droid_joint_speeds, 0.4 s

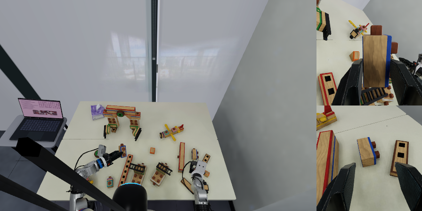R joints 4 -48 -17 -14 64 29 -22, 307 -340 84, 87 -28 -41, -34 -94 -7, 48. L joints -34 51 12 -2 -91 65 -12, 338 114 185, 59 -79 -16, -54 -53 65, 32. Camera -62 -68 1000, 68 -4 -73, -3 -100 2

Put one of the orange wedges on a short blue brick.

[0.19, 0.04, -0.17, -0.06, 0.12, 0.09, -0.24, 0.42, 0.00, -0.01, 0.01, 0.00, 0.01, 0.01, 0.00, 1.00]
